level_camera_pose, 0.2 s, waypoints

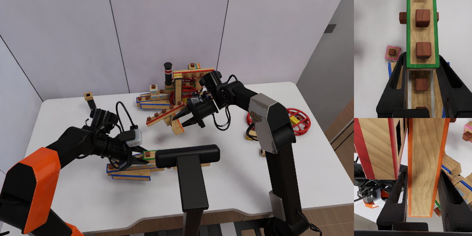R 1 680 520, -88 41 -26, 48 81 -35, 31. L -100 695 390, 75 65 11, 11 4 -99, 31. Camera 830, 0 78 62, 100 0 0
R500670380412541474548581465031 L475674348575565511511504401031

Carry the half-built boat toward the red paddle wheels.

R506669386410540481544581462000 L480673349575565496494500400000
